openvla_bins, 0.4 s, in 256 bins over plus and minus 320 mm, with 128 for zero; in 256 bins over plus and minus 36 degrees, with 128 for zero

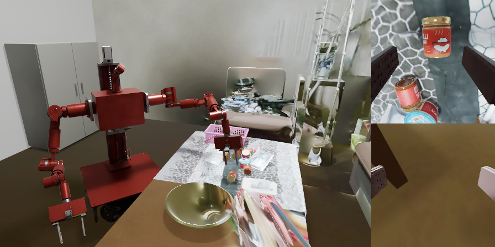R -539 547 1168, 36 85 -38, -88 17 -45, 94. L 280 239 1486, 18 97 14, -86 8 50, 66. Base. Head 74 42. Camera 847, 0 -94 -34

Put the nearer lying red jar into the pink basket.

128 128 128 128 128 128 255 129 134 130 129 121 129 176 128 128 128 128 128
